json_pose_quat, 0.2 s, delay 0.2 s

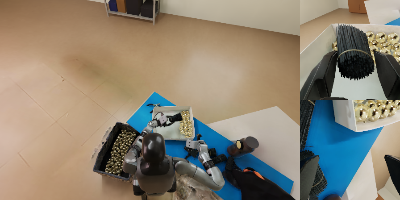R 181 -316 126, 54 -13 -83, 83 -10 55, 81. L 355 -151 111, 30 -94 -16, -95 -28 -12, 45. Camera -157 37 1233, 53 -2 -85, -3 -100 0
{"right": {"position": [0.181, -0.316, 0.126], "rotation": [0.236, 0.723, 0.627, 0.167], "gripper": 0.081}, "left": {"position": [0.355, -0.151, 0.111], "rotation": [0.349, 0.587, -0.486, 0.545], "gripper": 0.045}}

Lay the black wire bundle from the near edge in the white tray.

{"right": {"position": [0.128, -0.352, 0.101], "rotation": [0.101, 0.730, 0.676, -0.003], "gripper": 0.082}, "left": {"position": [0.383, -0.134, 0.085], "rotation": [0.333, 0.789, -0.286, 0.430], "gripper": 0.000}}
